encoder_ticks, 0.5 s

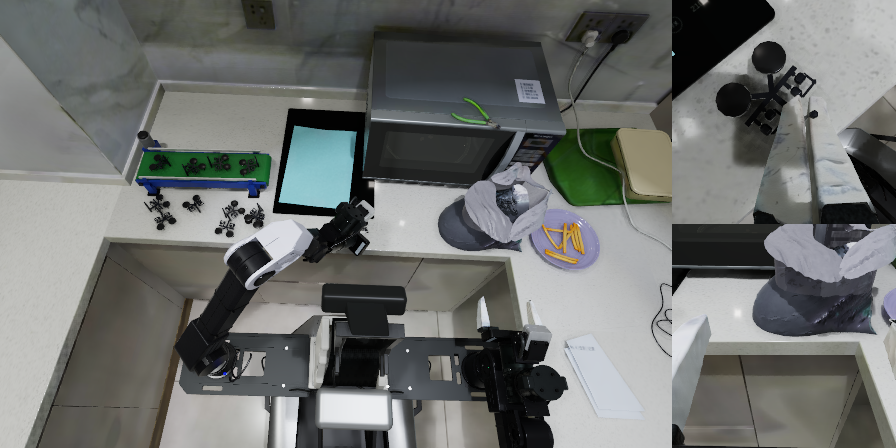R joints 1 0 -1 3 -3 2, 117 -329 193, 100 -3 -3, -3 -100 -3, 101. L joints -48 127 -61 -21 -1 -5, 343 -21 57, 49 -50 -71, -70 -71 2, 4. Camera -105 49 970, 46 0 -89, 3 -100 2
2058,2051,2036,2084,2013,2071,101,1507,3494,1351,1804,2035,1986,4

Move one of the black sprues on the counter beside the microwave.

2058,2051,2036,2084,2013,2071,101,1482,3529,1322,1796,2054,1970,0
